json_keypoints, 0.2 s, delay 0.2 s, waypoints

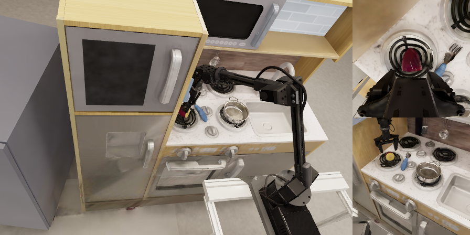R 359 187 78, 1 1 -100, 75 -67 0, 50. Camera -188 505 767, 56 -29 -78, -19 -96 22
{"arm": {"points": [358.1, 186.0, 198.3, 332.5, 210.2, 78.3, 384.9, 163.5, 78.3]}}

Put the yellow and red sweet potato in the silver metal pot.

{"arm": {"points": [356.6, 184.6, 174.3, 330.1, 208.9, 54.5, 382.7, 161.6, 54.1]}}
